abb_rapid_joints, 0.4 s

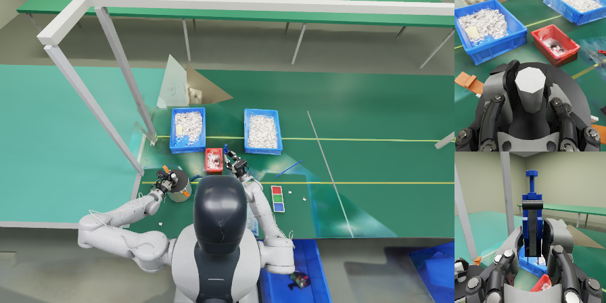R joints -69 -74 68 -110 -64 -12 2, 507 -32 447, 70 59 39, 65 -76 0, 24. L joints 12 -15 26 -104 13 8 33, 476 288 222, 87 -44 -21, -45 -89 0, 27. Camera -108 -20 1408, 55 -1 -84, 2 -100 2
T_ROB_R: MoveAbsJ [-68.7,-73.9,67.7,-109.7,-64.3,-11.7,2.1], vmax, fine, tool0;
T_ROB_R: g_MoveTo 24.4;
T_ROB_L: MoveAbsJ [11.8,-14.6,26.5,-104.3,13.0,7.9,32.6], vmax, fine, tool0;
T_ROB_L: g_MoveTo 26.8;

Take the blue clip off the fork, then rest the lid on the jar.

T_ROB_R: g_MoveTo 0.0;
T_ROB_L: MoveAbsJ [11.8,-14.7,26.4,-104.3,12.9,7.9,32.4], vmax, fine, tool0;
T_ROB_L: g_MoveTo 66.3;
